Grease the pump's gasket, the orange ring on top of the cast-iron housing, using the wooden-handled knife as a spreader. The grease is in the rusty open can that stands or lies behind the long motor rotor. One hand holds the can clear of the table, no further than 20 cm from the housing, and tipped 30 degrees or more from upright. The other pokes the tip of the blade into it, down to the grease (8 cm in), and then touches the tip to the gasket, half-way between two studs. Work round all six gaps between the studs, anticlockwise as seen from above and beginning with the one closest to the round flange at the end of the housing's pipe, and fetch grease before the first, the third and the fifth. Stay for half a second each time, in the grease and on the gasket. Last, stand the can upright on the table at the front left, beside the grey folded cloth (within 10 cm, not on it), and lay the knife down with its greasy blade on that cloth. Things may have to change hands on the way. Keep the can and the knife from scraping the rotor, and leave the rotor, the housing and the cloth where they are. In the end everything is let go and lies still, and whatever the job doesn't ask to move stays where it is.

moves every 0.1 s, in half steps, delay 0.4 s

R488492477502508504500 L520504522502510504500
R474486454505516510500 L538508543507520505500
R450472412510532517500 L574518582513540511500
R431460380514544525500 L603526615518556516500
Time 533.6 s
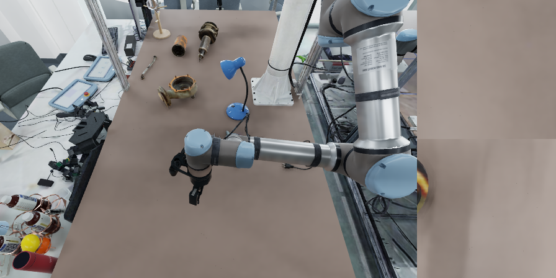C555 R517709737512599502488500599087 L486699329499600492536508593088

R414454349517556531500 L627536641522568518500
R404450328519564534500 L643542658526576520500
R397450315522568538500 L654550667528580520493
R390452307524570538500 L660556668530580519493
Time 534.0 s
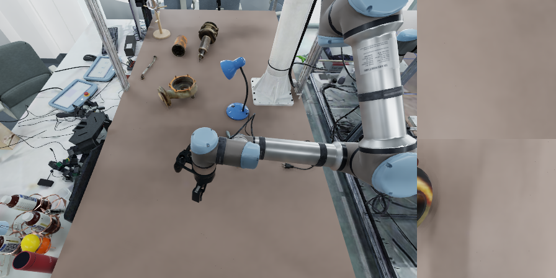C555 R514707730508600504496497600087 L491700335495600495545506589088

R389458303526570538500 L662568666532580517486
R387462302526570538500 L664576662532578515486
R387470302528570538500 L659590656533574513481
R387478302529570535500 L655600652533570511485
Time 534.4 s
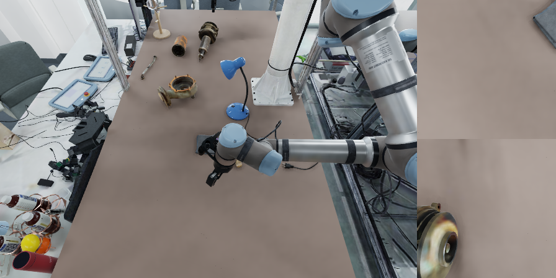C555 R502701710496599512524489596087 L508706354487599508571503571088

R387488302531570533490 L625618641535558511486
R387496302533570531490 L598632632535548509490
R387510304535570529483 L564626607533532507494
R388520305537570527483 L536618589529520505500
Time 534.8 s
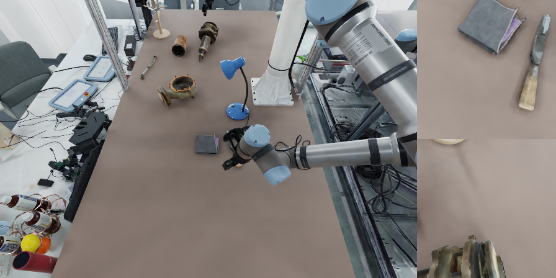C555 R488697687487596526553484583087 L526717373486596525590502544074

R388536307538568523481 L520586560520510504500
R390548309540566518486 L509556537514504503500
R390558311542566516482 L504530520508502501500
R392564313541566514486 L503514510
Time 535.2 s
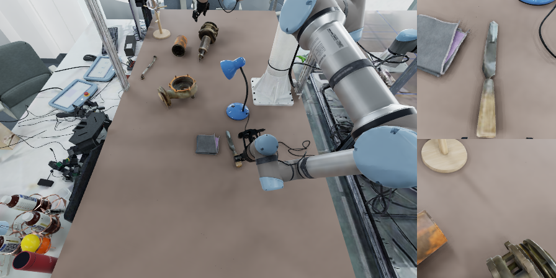C555 R474698664486589543577482561078 L537732388489591540596500526064

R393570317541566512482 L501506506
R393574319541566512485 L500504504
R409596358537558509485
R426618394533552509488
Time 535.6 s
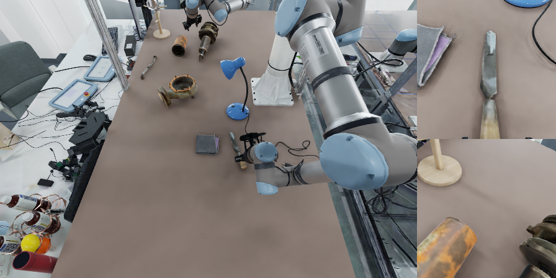C555 R460704642495580560592480534063 L538739392489588545597500524064

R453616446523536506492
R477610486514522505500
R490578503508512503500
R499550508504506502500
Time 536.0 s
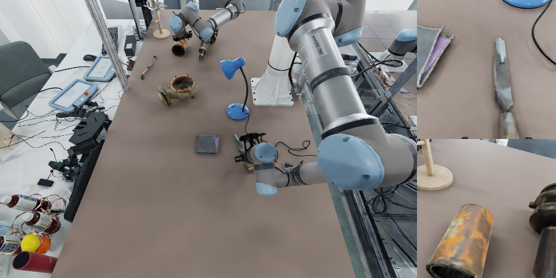C555 R448715622509569572598481505049 L538739393489588546597500524064

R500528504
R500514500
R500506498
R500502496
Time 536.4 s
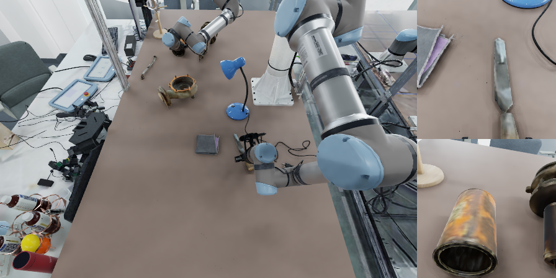C555 R445727621515564575598483495045 L538739393489588546597500524064

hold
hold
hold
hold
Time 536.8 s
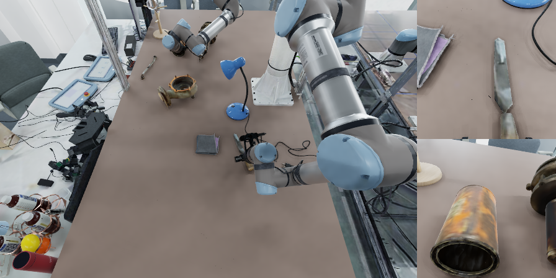C555 R445729621516564575598483494045 L538739393489588546597500524064

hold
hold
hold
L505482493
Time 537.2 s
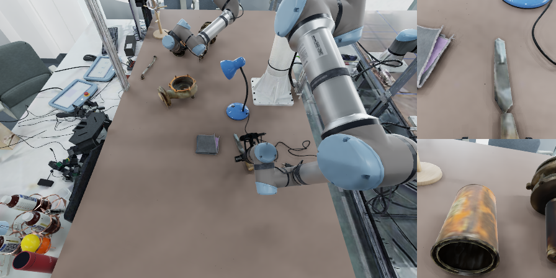C555 R445729621515564575598483494045 L538739393489588546597500524064

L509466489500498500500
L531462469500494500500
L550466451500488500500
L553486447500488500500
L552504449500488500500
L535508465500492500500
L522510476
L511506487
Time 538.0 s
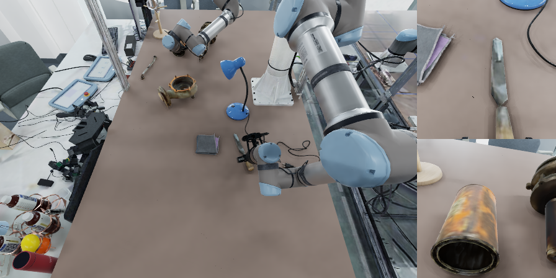C555 R445729621515564575598483494045 L543735388487588545596500527064

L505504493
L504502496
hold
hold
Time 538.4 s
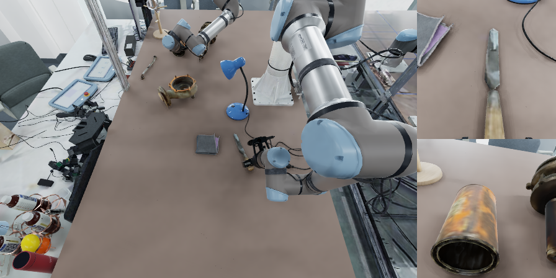C555 R445729621515564575598483494045 L547736384486588545595500530064

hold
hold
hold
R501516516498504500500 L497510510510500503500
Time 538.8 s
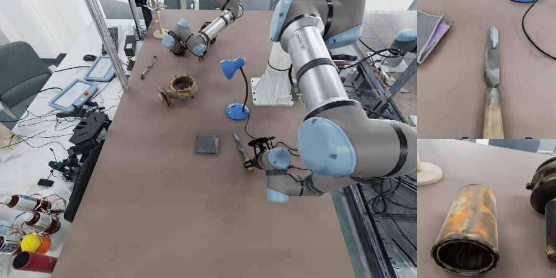C555 R445729621515564575598483494045 L547736384486588545595500531064

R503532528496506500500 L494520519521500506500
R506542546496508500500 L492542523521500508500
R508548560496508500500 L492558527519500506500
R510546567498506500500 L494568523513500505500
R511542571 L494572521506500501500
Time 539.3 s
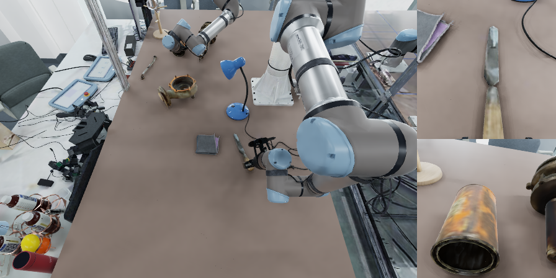C555 R445730621516564575598483494045 L547737384485587546595500531064

R510538569 L495556516
R510532565 L497538512
R508522547 L497522510502502500460
R505514532 L499510506502502500460
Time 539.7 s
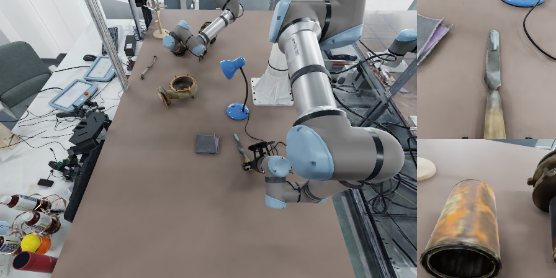C555 R446736628518565574598483491045 L546744386483584552595500531064

R502508518 L499504506502500502460
R501502508 L498502504
L498500504500500502460
L500500504500500500460
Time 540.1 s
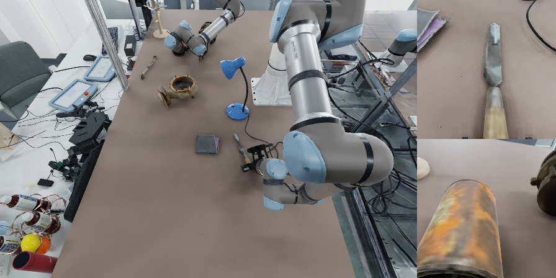C555 R447739635518565574598483491045 L546748387483583553595500530064

L500500502500500500470
L500500502500500500470
L500500502500500500470
hold
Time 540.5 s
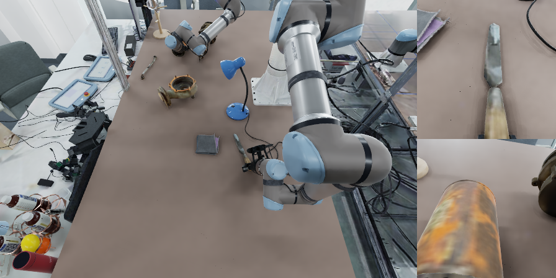C555 R447740637518565574598483491045 L546748388483583553595500530030

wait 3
R500500500500500500460
R500500500500500500460
R500500500500500500460
hold
R500500500500500500465
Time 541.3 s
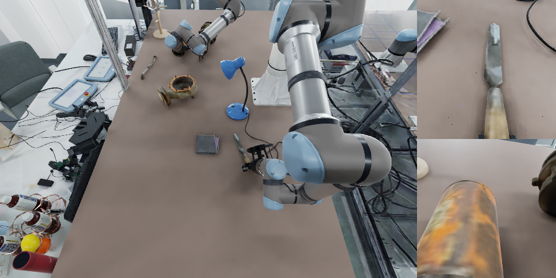C555 R447739637518565573598483491045 L546748388483583553595500530030

R500502500500500500481
R500502500500500500483
R500502500500500500483
R500502500500500500483
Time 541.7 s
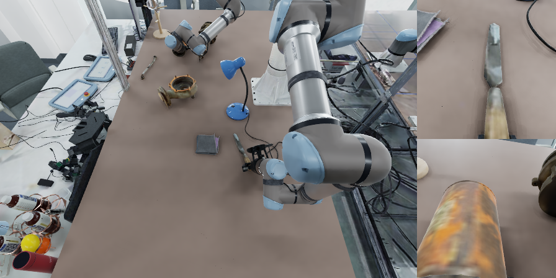C555 R447739637518565573598483491017 L546748388483583553595500530030

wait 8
R501486508486500501490 L488474499
R501472516472500503490 L476450500
R505446532450500505490 L453404508500498500490
R506428544432500506490 L433366516498496498490
R507416558418500508490 L420344548496488496490
R508410566410500508490 L410332575494480497490
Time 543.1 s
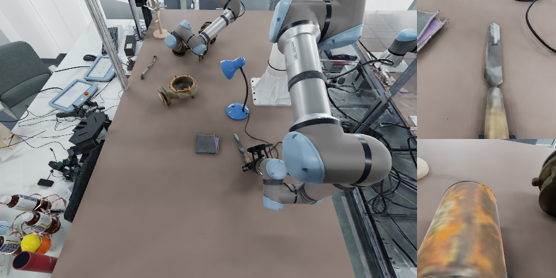C555 R447739637518567572598483491017 L545747388483583553595500530030

R509412575406500509490 L412344615491468493490
R512416581405500511490 L413358645491460491490
R512426589405500511490 L419376668489452489490
R513434593405498511490 L423388684487448489490
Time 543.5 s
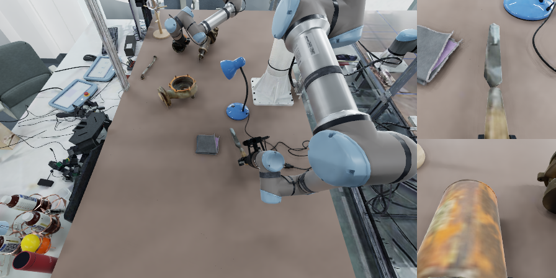C555 R447731643517585549599483495017 L537732392483584552595499533030

R511430597407498511490 L425396694487446489490
R509426600409498510490 L426400698487444489490
R499386576430498508490 L428402699487444489490
R489348555452498506490 L428404699487444489490
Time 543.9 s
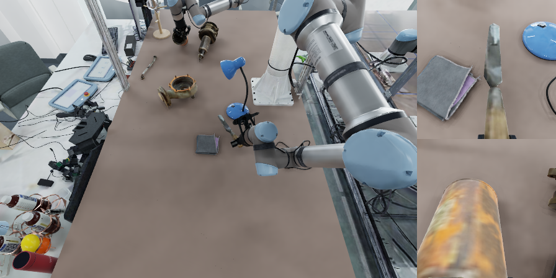C555 R448722653513598512599487501017 L527716410478587545588497548030

R479338494471484513490 L430404699487444487490
R474338438484470522490 L432404701487444487490
R474384374489452533490 L434406701487444487490
R476426329492438541490 L434406703489444487490
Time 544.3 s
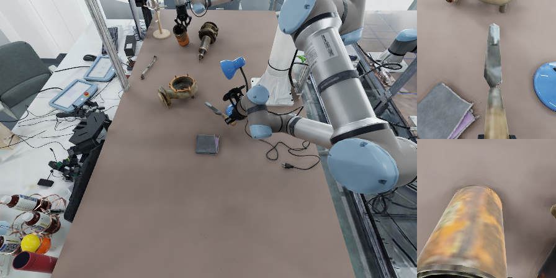C555 R449711663510597478599491505016 L518705434474590534574496567030

R482470301490430547490 L436408703491442485490
R484500283489424551490 L439408705491442485490
R481518275485422552490 L441412708492442483490
R481528271483422550490 L443414710492442483490
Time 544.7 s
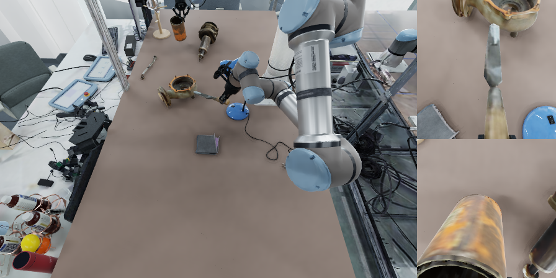C555 R446694655504596472598501518016 L510695459473594522556497582030

R477534269478422548490 L445416712492442483490
R473542272476424546490 L447416714494440482490
R469546272472424545490 L450418716496440482490
R465548274470424543490 L450420718496440482490
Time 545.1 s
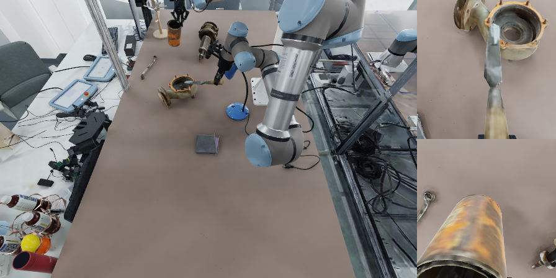C555 R443694630494594467585522547015 L503685484475596512535497594030

R463550274468424541490 L452424719498440480490
R461552275468424541490 L454426719498440480490
R462552283465426539490 L456428721500440480490
R463552291465428535490 L458430721500438480490
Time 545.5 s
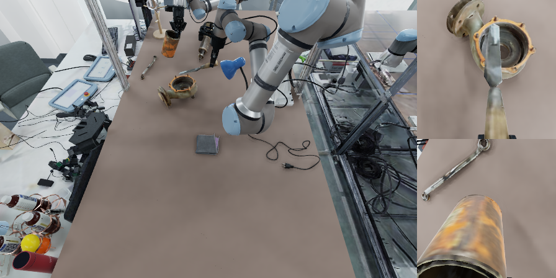C555 R440700603489589455560542568015 L497676510481598505511497599030

R469544320471438531490 L458430721502438480490
R476536350474448524490 L458432723502438480490
R486522395484464518490 L456434723502438480490
R494512432489478511490 L454434721502438480490
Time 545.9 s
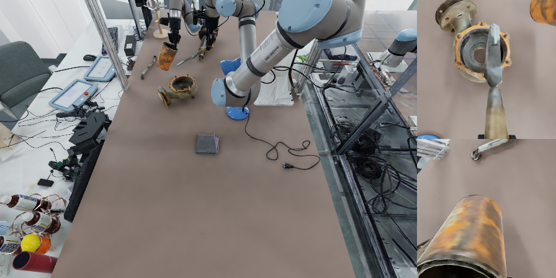C555 R434707577491580440530560575015 L491669536489599500486498599030

R498506460495486507490 L432470677503446484490
R500502478496492502490 L410504633501452488490
R501500486 L408532571499466492490
R501498492 L412548524500478496490
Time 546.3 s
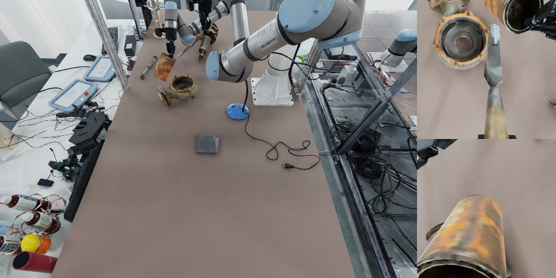C555 R431711561496573432509568572015 L487661563498600499461500592030

R501498494 L434540502500488498490
R502498496 L455526494500494500490
L473514492
L483508494
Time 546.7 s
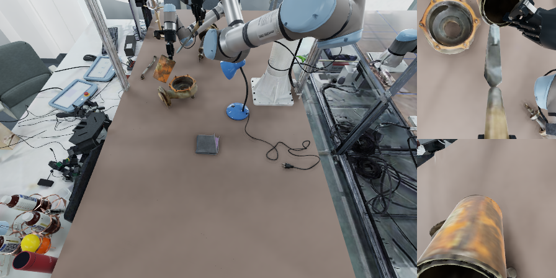C555 R431711559498572431506569572015 L477662578503600499445502583030

L489504495
L493502495
L494500497
L496500498
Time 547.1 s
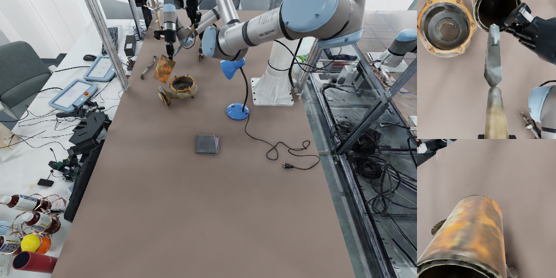C555 R431711558498572430505570572015 L473665578503600500443502582030

hold
R500504504
R498504504
hold
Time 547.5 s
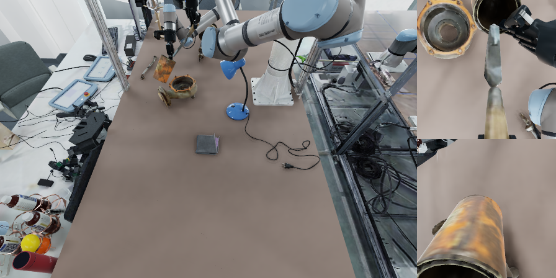C555 R431711558498572430505570571015 L472666577503600500443502582030

hold
hold
hold
hold
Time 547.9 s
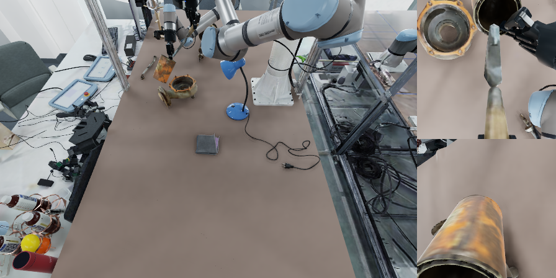C555 R431711558498572430506570572015 L471666577503600499442502582030

hold
R500496498
R500496498
R500496496 L489508487502500498490
R500496498 L475518472504500496490
R500496498 L451536448507498491490
L427550424511498487490
L418556415513498485490
L416558411513498485490
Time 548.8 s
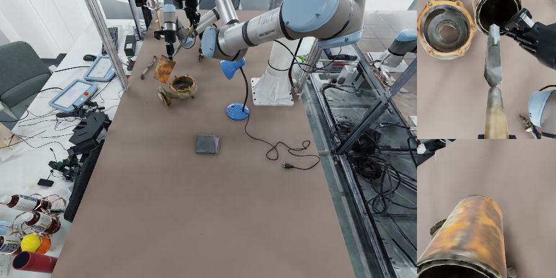C555 R431711558498572430506570572015 L471666577504600500443502582030

L429552424511498489490
L440546439507498491490
L460534458504500496490
L473524472
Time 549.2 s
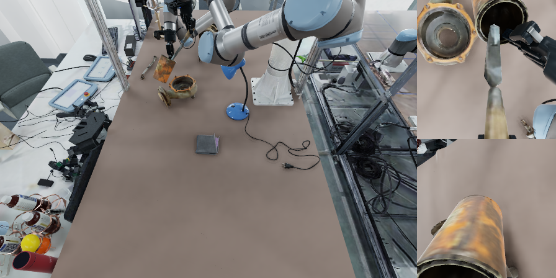C555 R431711558498572430505570572015 L463671569509600504442501582030

L484514483
L491510489
L493506493
L495504494
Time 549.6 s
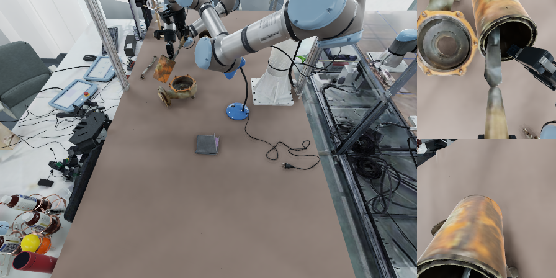C555 R431711558498572430505570572015 L457676563512599507442501581030

L495504494
L497504494
L498504496
L498502496
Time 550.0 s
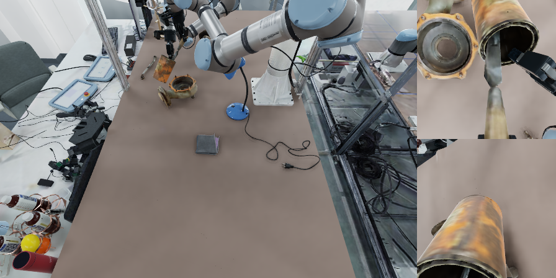C555 R431711558498572430506570572016 L456677562512599508442501582030

L498502496
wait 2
L515482511
L530462523
L561426547
L587392572
L611366594
L624350603
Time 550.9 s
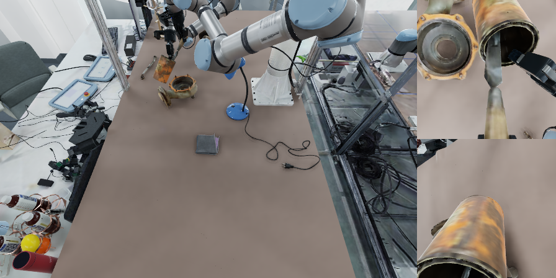C555 R431711558498572430505570572016 L456677561512599507442501581030

L622360583500500502490
L618376561
L580446493498500504490
L540510434
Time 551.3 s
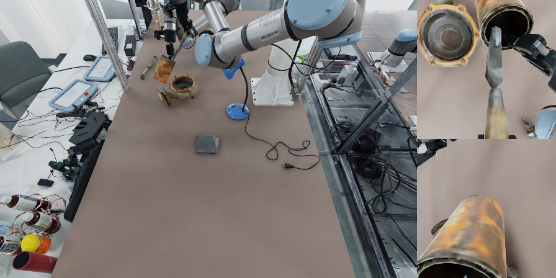C555 R431711558498572430505570572016 L466664569512599507442501581030

L507564383
L482604349496500504490
L470620332
L462626323496500504490
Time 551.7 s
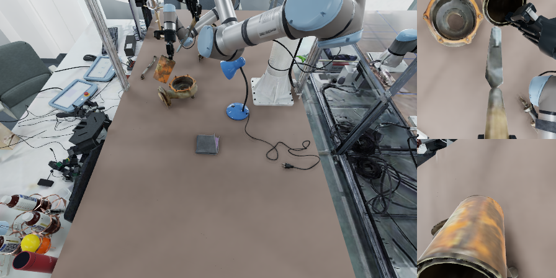C555 R431711558498572430506570572016 L477652574511599507442501581030

L462632329
L462634333496500504490
L472630374
L482622413
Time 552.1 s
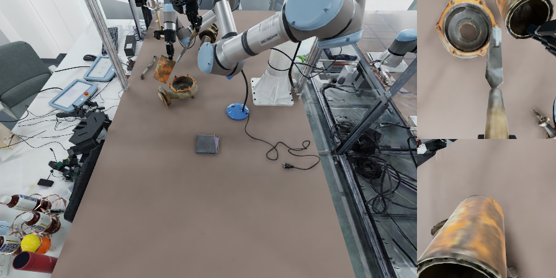C555 R431711558498572430506570572016 L475666556510599505441501581030

L491596451
L498574478
L503548494
L504530500
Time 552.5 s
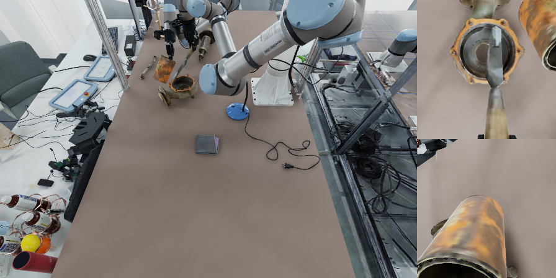C555 R431711558498572430506570572016 L470682537508600504441502581030

L506516503
L506508503
L506504503
L504500504
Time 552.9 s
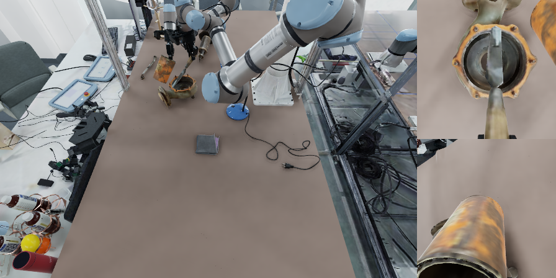C555 R431711558498572430506570572016 L469690534507600504441502581030

L502498502
hold
L500496502
L500496500
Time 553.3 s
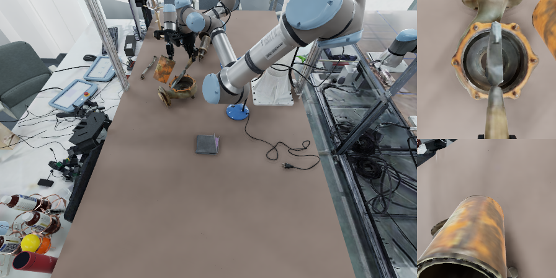C555 R431711558498572430506570572016 L470692534508600503441502581030

L500496502
L500496502
L498496502
hold
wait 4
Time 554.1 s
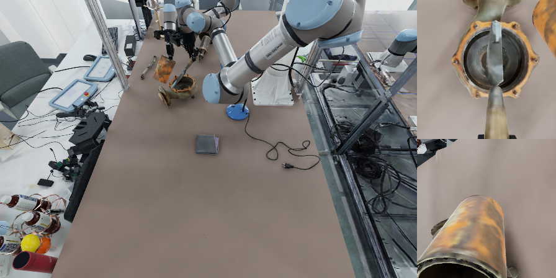C555 R431711558498572430506570572016 L470691534508600503441502581030

L498478498
L500454498
L529430487502500498490
L558410477
L597430461503498494490
L628456448503498492490
L610506452503498492490
L585546466501498494490
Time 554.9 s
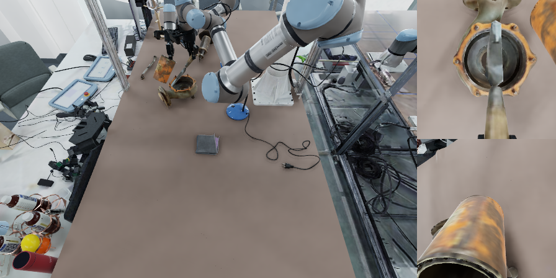C555 R431711558498572430506570572016 L471685534508600504442501581030

L552558479
L529558489
L516542495
L510528497
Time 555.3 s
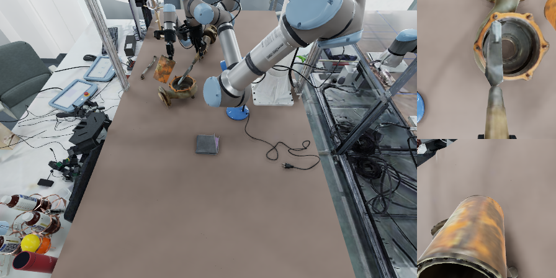C555 R431711558498572430506570572016 L484681528511599506441502581030

L508518497
L506512497
L504510498
L504506498
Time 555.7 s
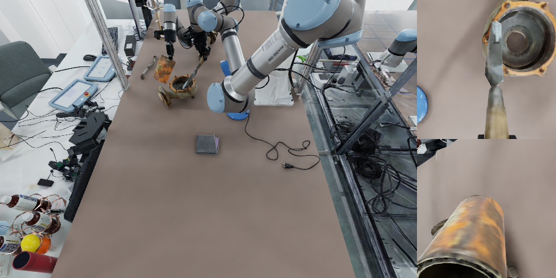C555 R431711558498572430506570572016 L487686527511599506441502580030

L502504500
hold
hold
hold
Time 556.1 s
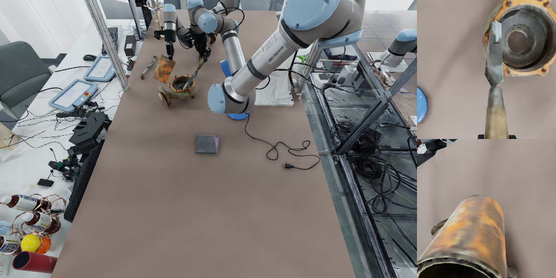C555 R431711558498572430506570572016 L487688527511599506441502580030

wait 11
L498474502
L499448506
L496418545502500498490
L494394583
L489384625504500496490
L486378654
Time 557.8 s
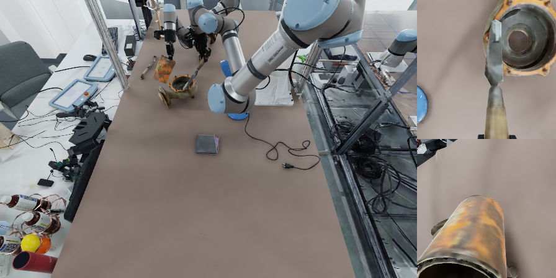C555 R431711558498572430506570572016 L487687527511599505441502580030

L484376672504500496490
L482376680
L483374684504500496490
L483374686504500496490
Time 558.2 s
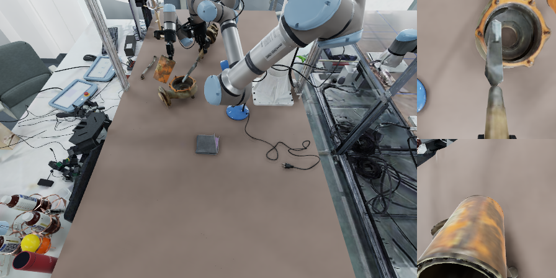C555 R431711558498572430506570572016 L486674538513599507441502580030

L470394674504500496490
L455412661504500496490
L428478593
L406538529
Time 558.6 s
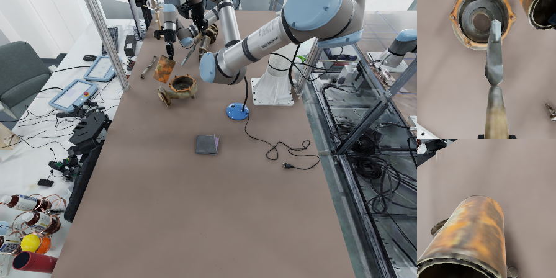C555 R431711558498572430506570572016 L484660560514599508441502581030

L387590472
L376624435
L378634421
L384634416
